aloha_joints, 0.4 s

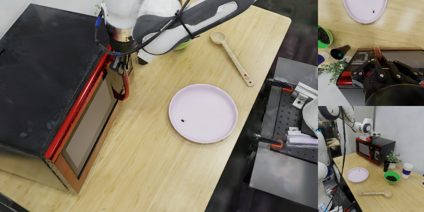R joints 30 21 -14 -100 4 129 12, 652 189 233, 11 0 -99, -1 100 0, 23. Camera 339 714 972, 19 -50 -84, -94 -35 0
[0.516, 0.370, -0.251, -1.753, 0.065, 2.244, 0.208, 0.27]

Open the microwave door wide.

[0.635, 0.162, -0.267, -2.039, -0.039, 2.308, 0.593, 0.00]
